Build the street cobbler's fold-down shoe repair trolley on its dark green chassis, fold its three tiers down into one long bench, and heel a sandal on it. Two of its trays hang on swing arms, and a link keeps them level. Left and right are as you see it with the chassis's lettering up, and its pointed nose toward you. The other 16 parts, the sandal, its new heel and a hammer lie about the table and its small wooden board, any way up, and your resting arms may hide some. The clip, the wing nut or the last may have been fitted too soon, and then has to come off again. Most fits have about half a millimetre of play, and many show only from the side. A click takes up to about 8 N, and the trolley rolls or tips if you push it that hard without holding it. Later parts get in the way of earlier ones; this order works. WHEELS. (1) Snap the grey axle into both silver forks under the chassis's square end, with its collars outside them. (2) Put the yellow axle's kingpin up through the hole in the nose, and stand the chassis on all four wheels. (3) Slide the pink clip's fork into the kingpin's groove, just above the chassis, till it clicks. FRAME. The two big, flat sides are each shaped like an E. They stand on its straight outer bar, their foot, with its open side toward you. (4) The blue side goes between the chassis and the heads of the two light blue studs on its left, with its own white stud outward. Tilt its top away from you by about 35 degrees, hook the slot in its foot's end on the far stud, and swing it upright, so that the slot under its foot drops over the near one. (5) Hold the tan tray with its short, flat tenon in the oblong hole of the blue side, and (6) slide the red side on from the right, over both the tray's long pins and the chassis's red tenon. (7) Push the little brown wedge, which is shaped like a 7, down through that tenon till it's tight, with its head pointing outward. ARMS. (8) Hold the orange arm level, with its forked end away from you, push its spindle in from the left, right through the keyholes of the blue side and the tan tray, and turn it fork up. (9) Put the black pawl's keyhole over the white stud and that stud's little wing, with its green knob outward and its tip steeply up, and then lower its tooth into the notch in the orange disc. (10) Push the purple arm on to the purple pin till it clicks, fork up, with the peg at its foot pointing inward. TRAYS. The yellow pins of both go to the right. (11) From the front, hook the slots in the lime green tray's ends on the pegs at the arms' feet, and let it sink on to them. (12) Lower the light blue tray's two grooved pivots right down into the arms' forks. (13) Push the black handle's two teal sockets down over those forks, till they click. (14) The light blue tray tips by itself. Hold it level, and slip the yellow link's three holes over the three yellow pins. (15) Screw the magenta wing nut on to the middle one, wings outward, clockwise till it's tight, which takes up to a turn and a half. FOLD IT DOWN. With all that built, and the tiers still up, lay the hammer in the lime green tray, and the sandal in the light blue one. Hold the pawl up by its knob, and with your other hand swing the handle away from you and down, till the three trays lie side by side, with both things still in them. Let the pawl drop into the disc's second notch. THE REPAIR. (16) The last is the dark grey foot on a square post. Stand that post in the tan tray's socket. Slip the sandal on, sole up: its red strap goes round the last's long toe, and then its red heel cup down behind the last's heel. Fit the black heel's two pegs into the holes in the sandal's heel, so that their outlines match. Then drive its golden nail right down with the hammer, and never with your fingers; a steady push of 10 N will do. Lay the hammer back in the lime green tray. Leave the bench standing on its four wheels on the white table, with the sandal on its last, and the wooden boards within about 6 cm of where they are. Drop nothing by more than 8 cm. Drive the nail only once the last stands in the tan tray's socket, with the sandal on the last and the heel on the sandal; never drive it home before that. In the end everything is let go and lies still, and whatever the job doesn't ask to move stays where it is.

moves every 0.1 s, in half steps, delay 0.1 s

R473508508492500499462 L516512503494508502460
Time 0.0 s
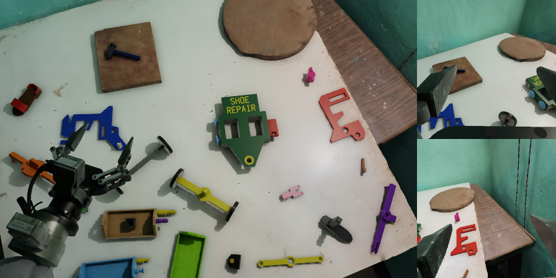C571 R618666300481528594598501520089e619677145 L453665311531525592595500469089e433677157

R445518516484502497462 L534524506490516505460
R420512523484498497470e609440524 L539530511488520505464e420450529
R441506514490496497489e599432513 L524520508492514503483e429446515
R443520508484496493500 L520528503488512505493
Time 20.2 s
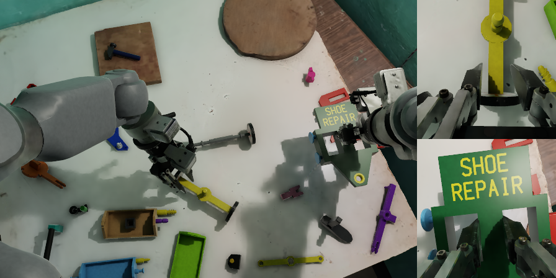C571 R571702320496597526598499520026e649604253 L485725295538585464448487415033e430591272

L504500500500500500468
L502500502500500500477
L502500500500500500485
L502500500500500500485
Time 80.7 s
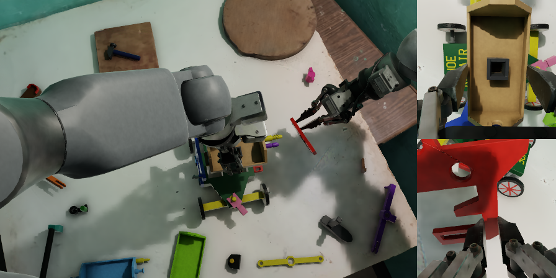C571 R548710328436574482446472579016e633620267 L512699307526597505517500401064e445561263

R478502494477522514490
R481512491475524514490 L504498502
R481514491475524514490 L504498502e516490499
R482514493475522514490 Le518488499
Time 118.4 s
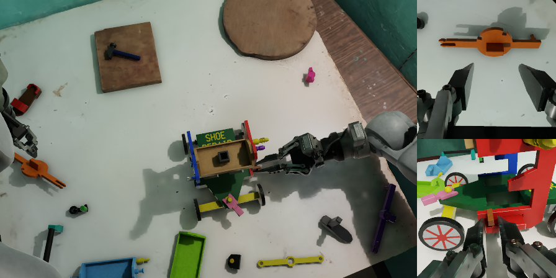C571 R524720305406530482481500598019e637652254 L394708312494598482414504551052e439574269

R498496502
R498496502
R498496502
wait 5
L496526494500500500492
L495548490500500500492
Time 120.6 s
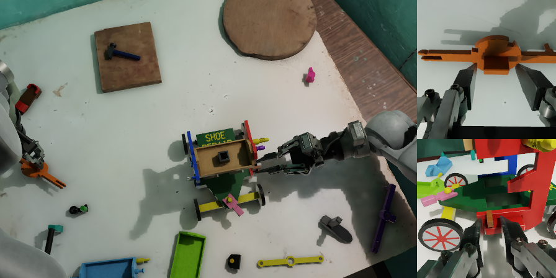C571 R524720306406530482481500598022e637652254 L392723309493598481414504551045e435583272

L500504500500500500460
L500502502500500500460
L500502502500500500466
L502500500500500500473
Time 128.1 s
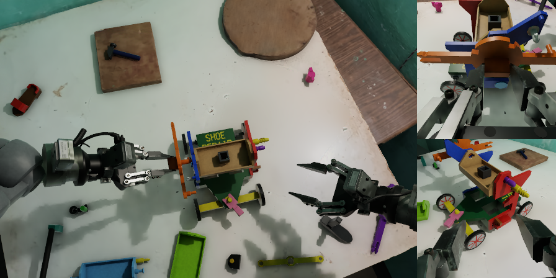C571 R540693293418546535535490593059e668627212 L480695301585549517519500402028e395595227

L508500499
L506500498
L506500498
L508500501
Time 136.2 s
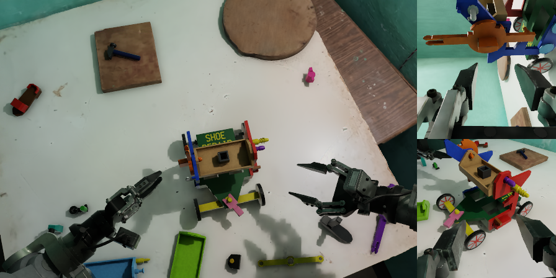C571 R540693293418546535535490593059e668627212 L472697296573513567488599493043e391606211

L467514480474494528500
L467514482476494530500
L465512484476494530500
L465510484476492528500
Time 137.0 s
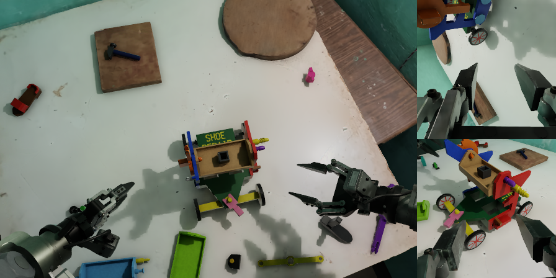C571 R540693293418546535535490593059e668627212 L454704290548564561452577458043e410566230

L469508488478494527500
L467508488478494529500
L467510488478494529500
L469508488478494529500
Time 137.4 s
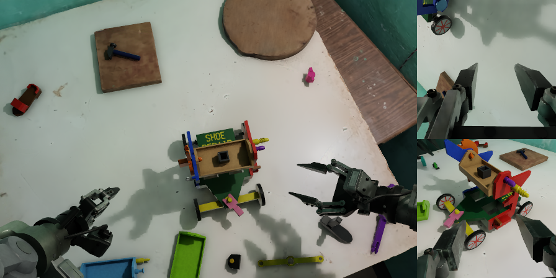C571 R540693293418546535535490593059e668627212 L445706287529582550440556443043e422555234

L469510486478492529500
L469510488478494529500
L467512488476494526500
L469512490478494525500
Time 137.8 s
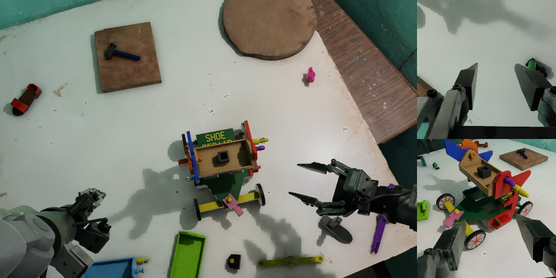C571 R540693293418546535535490593059e668627212 L437708284510592539435535433043e432550238

L474508492482496523500
L480506495487498519500
L490504499493500510500
L490504499493498508500
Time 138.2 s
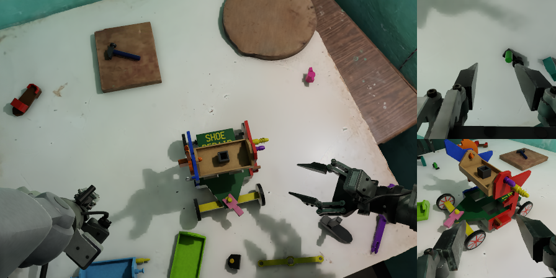C571 R540693293418546535535490593059e668627212 L431710282492596526434514426043e441548245

L486504495491498509500
L488502499493498510500
L488504497493498510500
L488504497493498510500
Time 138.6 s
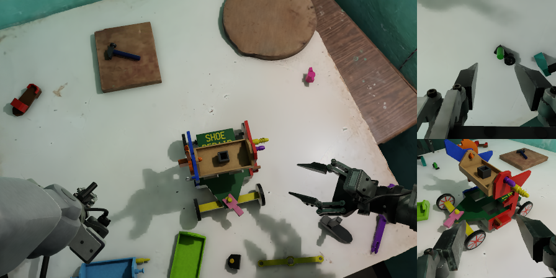C571 R540693293418546535535490593059e668627212 L428711281486597520435506425043e444549248

L490504497493498510500
L496502500496500506500
hold
hold
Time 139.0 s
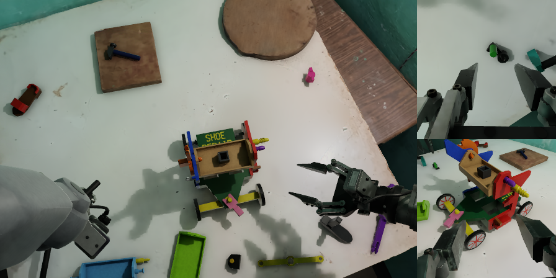C571 R540693293418546535535490593059e668627212 L426712280481597517435500424043e446550251

hold
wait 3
L496526506500498502484
L491548509502498502484
L492546505502500502488
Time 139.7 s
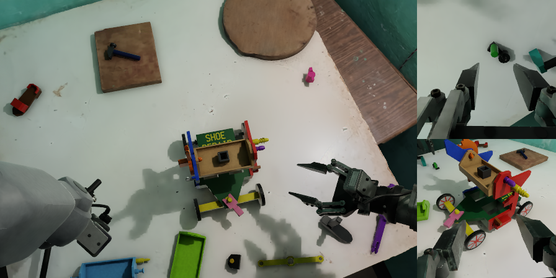C571 R540693293418546535535490593059e668627212 L426715281479596517436500424036e445552253

L494538504
L496534506
L496530506
L496518506
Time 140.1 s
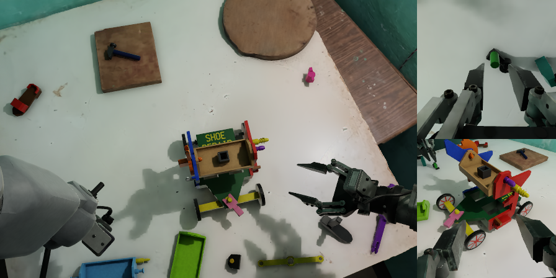C571 R540693293418546535535490593059e668627212 L424722282479596517436499424028e442559259

L498514506
L498514506
L498516504
L496514504
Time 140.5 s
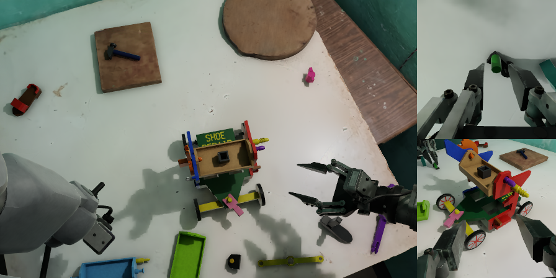C571 R540693293418546535535490593059e668627212 L423726282479596517436499424028e441562262

L496514504
L498514504
L500508502
L500502502502500500472
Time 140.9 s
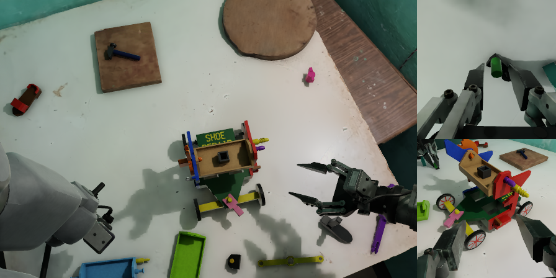C571 R540693293418546535535490593059e668627212 L423728283479596517436499424028e440565263

L500500502502500500472
L502502500500500500481
L502502498500500500490
L502502498500500500490e490500495
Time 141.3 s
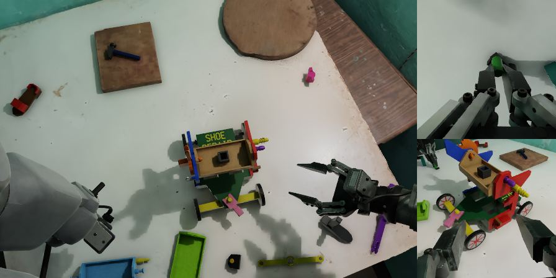C571 R540693293418546535535490593059e668627212 L423728283478596518436499424011e440565264

L502502498500500500490
hold
hold
hold
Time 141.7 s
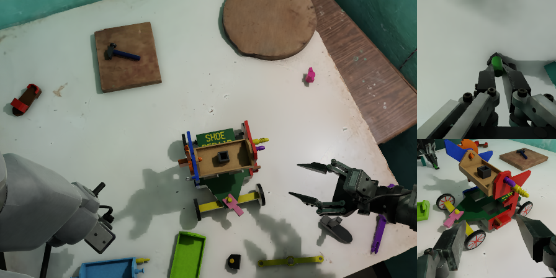C571 R540693293418546535535490593059e668627212 L423728283478596518436499423011e439565263

hold
L502490498
L502480498
L506458500501498492490
L514440503499496484490
L521444509500494474490
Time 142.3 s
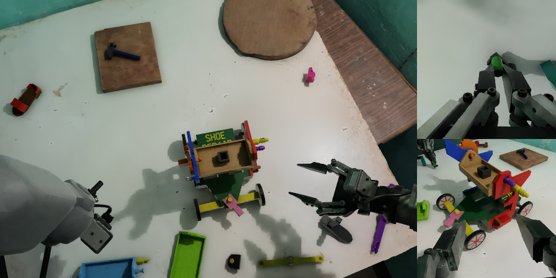C571 R540693293418546535535490593059e668627212 L424725283481597517436501423011e439561260

L527458510500492466490
L525464512500490464490e449482428
L525462514502490464490e449490432
L527462514502490464490
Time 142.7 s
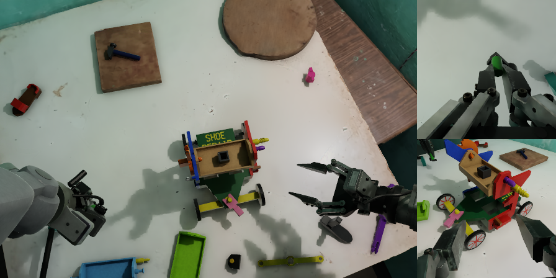C571 R540693293418546535535490593059e668627212 L432715283506599515443516420011e432554245

L527464512500490464490
L527466514500488464490
L527466514500488464490
L527466512500490464490e445524450
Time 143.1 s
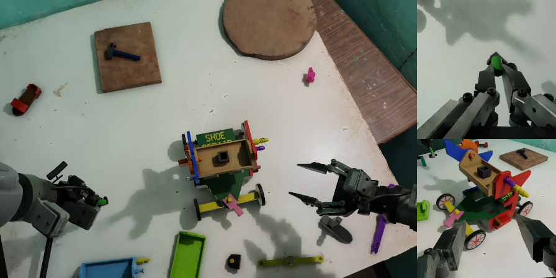C571 R540693293418546535535490593059e668627212 L440708284532594515454529416011e424555235

L525466512500490464490e439532448
L527464514500490464490
L527464514500490464490
L529468510500490464490e412580408
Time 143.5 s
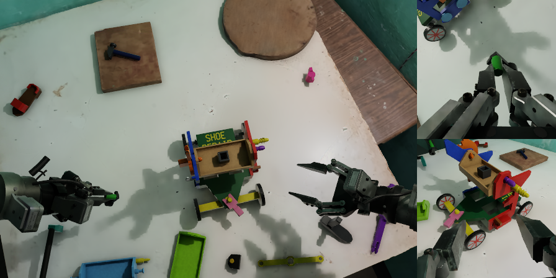C571 R540693293418546535535490593059e668627212 L447701286555582517469539413011e413562226

L532470508498490464490e387626364
L543460521503490460490
L540458527505490462490
L547464521503490462490
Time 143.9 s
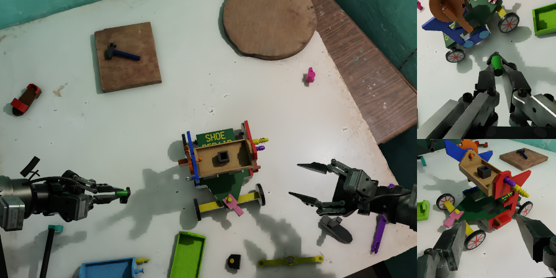C571 R540693293418546535535490593059e668627212 L454695286572567519484542411011e397580208

L553468518501490462490
L561474518500490464490
L559480518500492470490
L553484514500496476490
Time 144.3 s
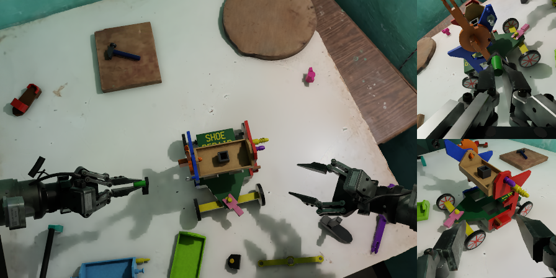C571 R540693293418546535535490593059e668627212 L465689290585546525502544410011e391599200

L530490508499498488490
L524494506499498490490
L526492508501498488490
L530494506501498488490
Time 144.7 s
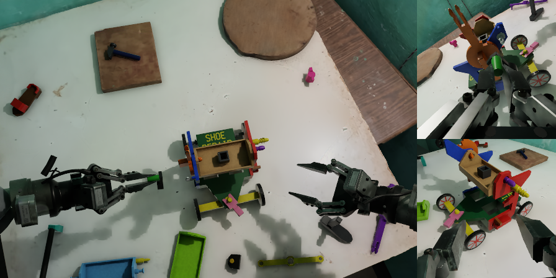C571 R540693293418546535535490593059e668627212 L472687292589536527510543410011e390605200

L524492506501498490490
L520494503499498490490
L518494503499498492490
L518496503501498492490
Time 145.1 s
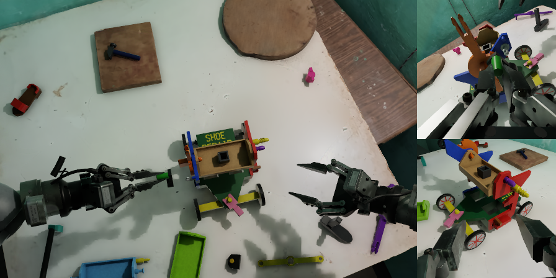C571 R540693293418546535535490593059e668627212 L477686293592529528515542410011e390609201

L518494503501498492490
L518494503501500492490
L512496503
L506498500
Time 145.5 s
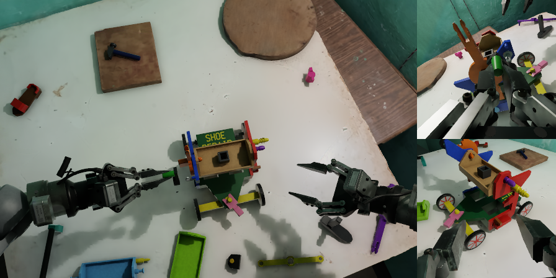C571 R540693293418546535535490593059e668627212 L480685294592524529518541410011e389612202

hold
hold
hold
hold
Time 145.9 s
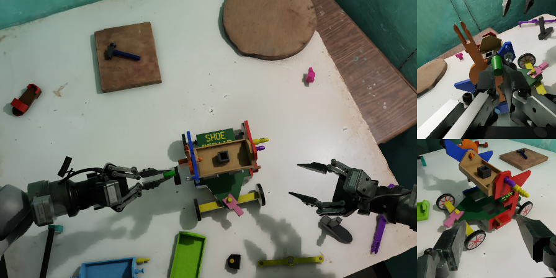C571 R540693293418546535535490593059e668627212 L480685294593524530518541411011e389612202

hold
hold
hold
hold
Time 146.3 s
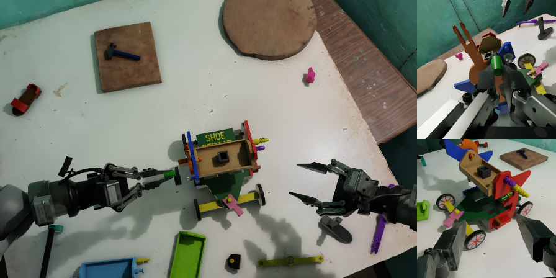C571 R540693293418546535535490593059e668627212 L480685294593524529518541411011e389613202

hold
hold
hold
hold
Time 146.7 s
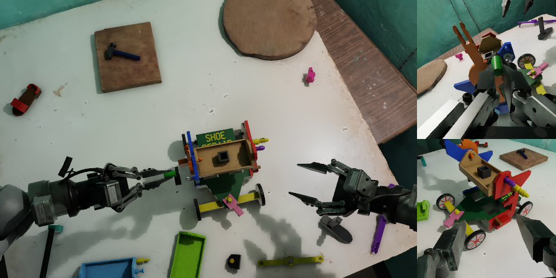C571 R540693293418546535535490593059e668627212 L480685294593524529518541411011e389613202

hold
L504502500
L510502499500502502490
L512500501
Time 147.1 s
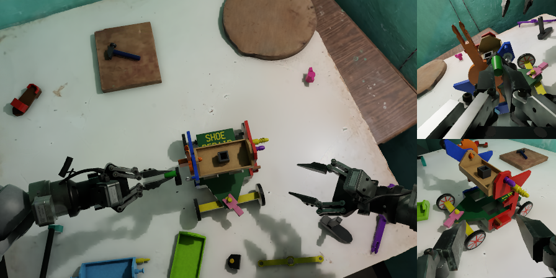C571 R540693293418546535535490593059e668627212 L481685294593524529517541410011e389613202

L510496501
L508498501
L508498503
L508498503
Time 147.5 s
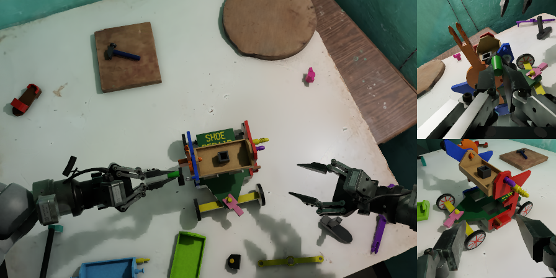C571 R540693293418546535535490593059e668627212 L482685294593525528517541410011e389613202

L508498503
L508498503
L508498501
L508498501
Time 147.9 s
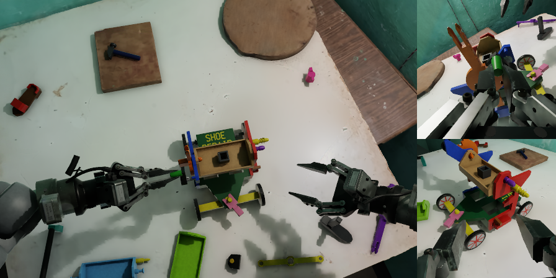C571 R540693293418546535535490593059e668627212 L483685294593525528517541410011e389614203

L508498501
L506498500
L502498500
hold
